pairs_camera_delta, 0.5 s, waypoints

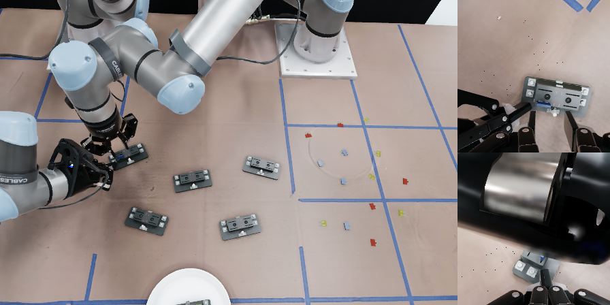R -305 36 859, 37 -18 91, 83 51 -24, 0. L -277 -9 829, -4 47 88, 78 -53 32, 32. Camera 798, 6 -50 -86

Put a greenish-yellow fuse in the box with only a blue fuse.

R: position x=+0 y=+0 z=+0 grip=+1 | L: position x=+159 y=+89 z=-37 rotation rx=+9.6 ry=-14.9 rz=-10.2 grip=-1
